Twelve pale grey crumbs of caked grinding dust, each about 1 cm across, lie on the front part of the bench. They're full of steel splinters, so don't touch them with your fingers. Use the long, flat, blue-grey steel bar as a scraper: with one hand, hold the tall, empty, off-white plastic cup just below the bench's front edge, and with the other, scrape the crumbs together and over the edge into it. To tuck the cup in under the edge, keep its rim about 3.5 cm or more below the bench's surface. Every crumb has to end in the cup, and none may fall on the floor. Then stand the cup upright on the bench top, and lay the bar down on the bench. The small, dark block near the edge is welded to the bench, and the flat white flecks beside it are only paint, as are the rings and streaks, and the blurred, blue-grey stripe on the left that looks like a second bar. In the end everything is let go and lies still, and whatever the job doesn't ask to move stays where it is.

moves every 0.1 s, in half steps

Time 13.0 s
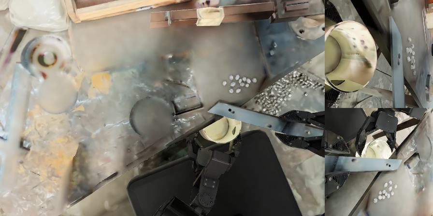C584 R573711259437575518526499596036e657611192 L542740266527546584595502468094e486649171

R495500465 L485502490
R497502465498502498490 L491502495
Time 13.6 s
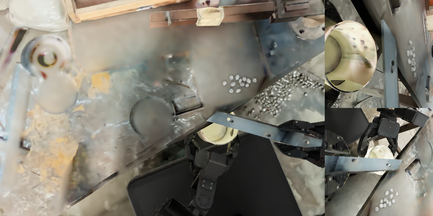C584 R572711254438576518527499596036e657609189 L541740265527547584595501469094e485649171

L496502497
L496502497
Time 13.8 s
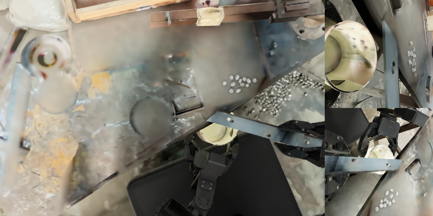C584 R572711254438576518527499596036e657609189 L541741265527547584595501469094e484649171

hold
hold
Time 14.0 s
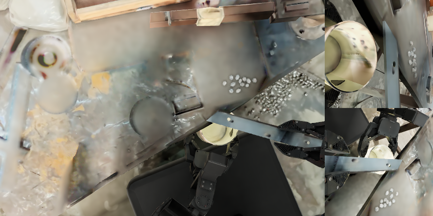C584 R572711254438576518527499596036e657609189 L541741265527547584595501469094e484649171

hold
hold
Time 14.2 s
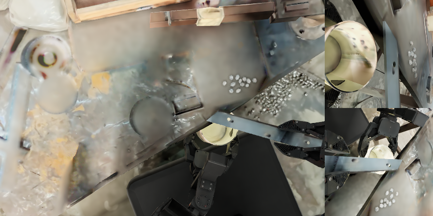C584 R572711254438576518527499596036e657609189 L541741265527547584595501469094e484649171

R502482502 L511500508
R501462508 L522500514
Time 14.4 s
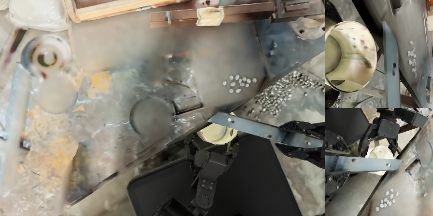C584 R573709254438576518527500596036e657608189 L542741266527547584595501469094e485649172

R504468551 L532500517
R508486588 L534500517
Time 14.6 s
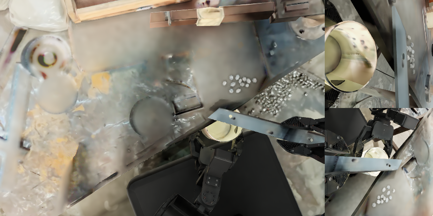C584 R573707258438576517527501596036e658609191 L545741268527547584595501469094e487650173

R514494618 L533500519
R513494622 L535500522
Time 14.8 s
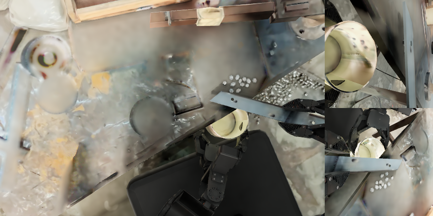C584 R574707269438576517527501596036e658614196 L548741270527547584595501469094e489650175

R513496624 L535500520
R513496624 L535500520
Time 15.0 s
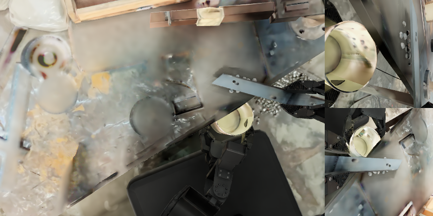C584 R576707279438576517527501596035e657619202 L551740272527547584595501469094e492651177

R512496615 L533502519
R512494607 L533502519
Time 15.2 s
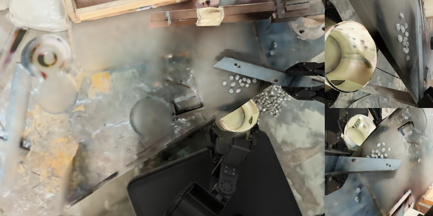C584 R577707289438576517527500596035e657623209 L555741274527547584595501469094e494651179

R508508568 L530502517e514504528
R502522537 L526500514e510504528
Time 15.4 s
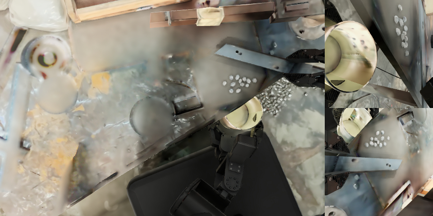C584 R578707295438576518527499596035e656625212 L557741275526547584595501470094e496652181

R498524510 L517500509
R499516506 L508500503
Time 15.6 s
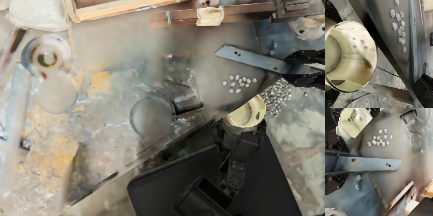C584 R578711295438576518527500596035e655626214 L559740276527547584595501469094e496652183

R499508506
R501508504
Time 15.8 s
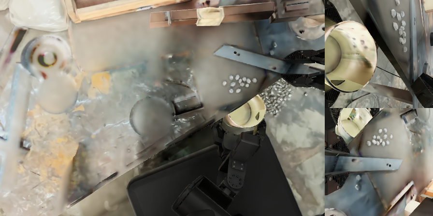C584 R578711296438576518527499596035e655627214 L559741276527547584595501469094e496652183

R501506504
R501504504 Le493500507
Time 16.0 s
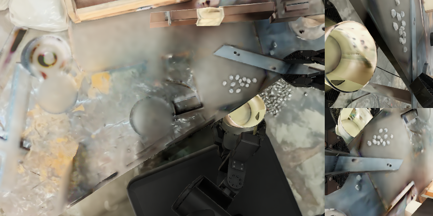C584 R578712296438576518527499596035e655627214 L559741276526547584595501469094e496652183

R501502504 Le493500507
R501500504
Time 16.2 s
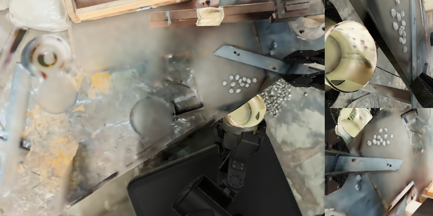C584 R577712296438576518527499596035e655627214 L559741276527547584595501469094e496652183

R501500504
hold
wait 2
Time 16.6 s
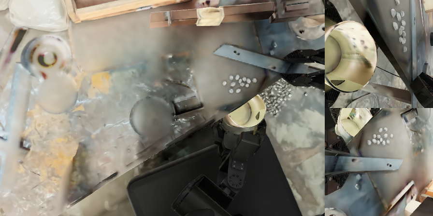C584 R577712296438576518527499596035e655627214 L559741276527547584595501469094e496652183

hold
hold
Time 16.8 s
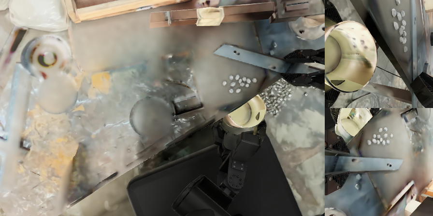C584 R577712296438576518527499596035e655627214 L559741276527547584595501469094e496652183

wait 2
R500500488498500498490
R498498473497500493490 L502500500
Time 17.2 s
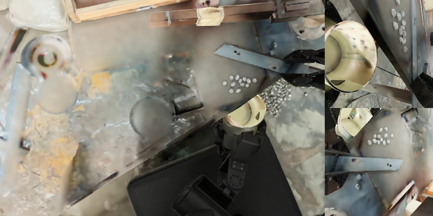C584 R578712295439577518528499596036e655627214 L559741276527547584595501469094e496652184

R496498461
R491498454
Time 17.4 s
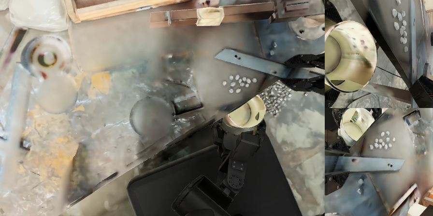C584 R578712292440578518528499596036e656626212 L559741276527547584595501469094e496652184

R491500454
R491498456
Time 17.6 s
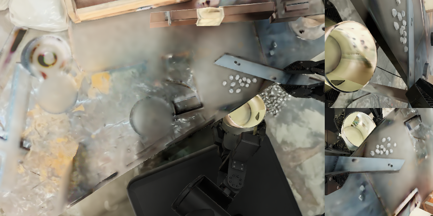C584 R577712288441578518528499596036e656624209 L559741276527547584595501469094e495652184

R491498454498498500490 Le490500511
R491498454 Le488500512
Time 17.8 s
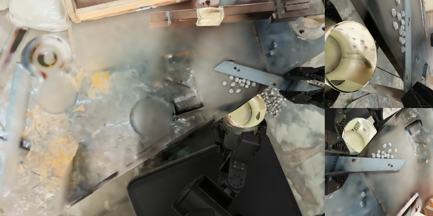C584 R577712285441579518528499596036e656623207 L559741276526547584595501470094e495652184

R491498456
R490498458
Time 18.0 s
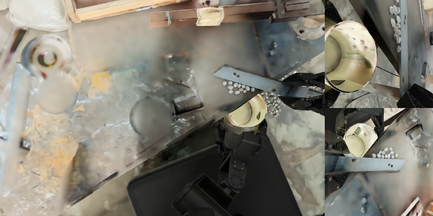C584 R577712282441579518528499596036e656622205 L559740276527547584595501469094e495652185

R490498458
R490498460498498500490
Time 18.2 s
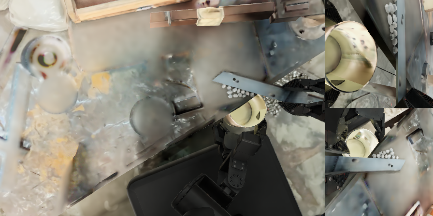C584 R576712278441579518527499596036e657620202 L559741276527547584595501469094e494652185

R492498460 L487500490
R492496462 L478500486
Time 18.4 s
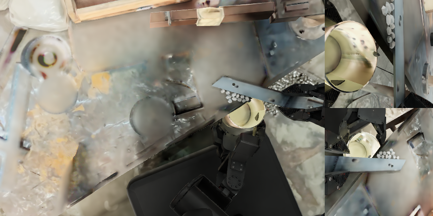C584 R576712275442579517527499596036e657619201 L557741275527547584595501469094e493652184

R492496462 L471500481
R490496462 L471498477
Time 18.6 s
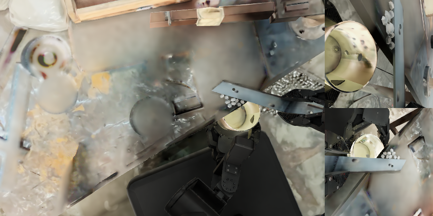C584 R576712272442579517527499596036e657618199 L555741274526547584595502469094e491652183

R490496462498500500490 L469498477
R490496462 L469500479e465496489
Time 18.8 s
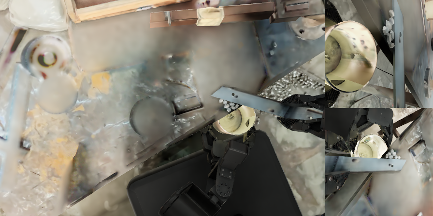C584 R575712268442580517528499596036e657617197 L551741271526547584595501469094e487651181

R490496462 L467500479e467494491
R490496462 L469498481
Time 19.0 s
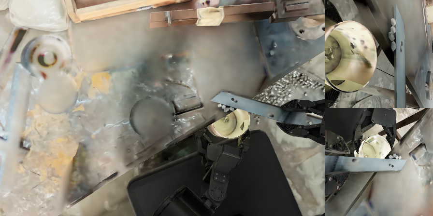C584 R575712266443580517528499596036e657616196 L548741269526547584595501469094e485651180

R490496462 L469496481
R489496464500498500490 L469498479
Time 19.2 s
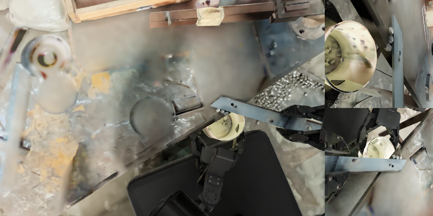C584 R575713263443580517528499596036e657614194 L545741268526547584595502469094e482650179

R489496464 L474500482
R489496464 L480500487
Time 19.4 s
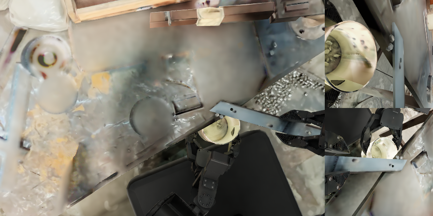C584 R574713260443580517527499596036e657613193 L542741266527547584595502469094e480650178

R491496464 L491498495
R491494466 L496498497
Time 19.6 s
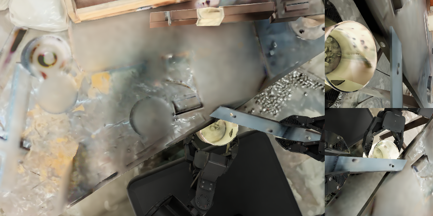C584 R574713257443580517527499596036e657611191 L540741265527547584595502469094e479649177

R492494476
R492494489
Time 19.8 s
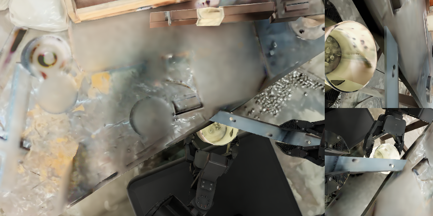C584 R574713254443581517527499596036e657610190 L541741265527547584595501469094e479649177

R492494499
R492494499
